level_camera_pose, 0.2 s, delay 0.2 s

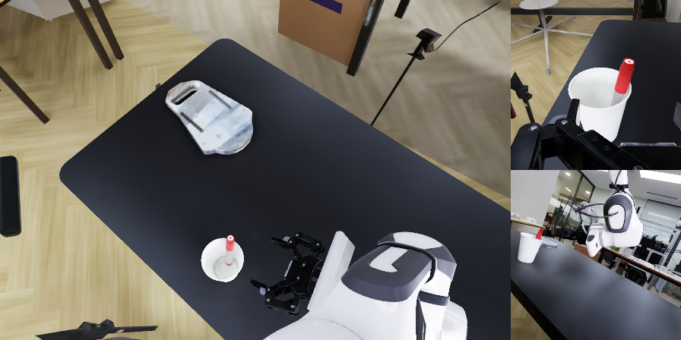R 12 688 148, -85 36 39, 44 6 90, 89. Camera 838, 0 89 45, 100 0 0
R503672287415536539544506590089

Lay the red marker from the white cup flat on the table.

R502672291412527539544517588089
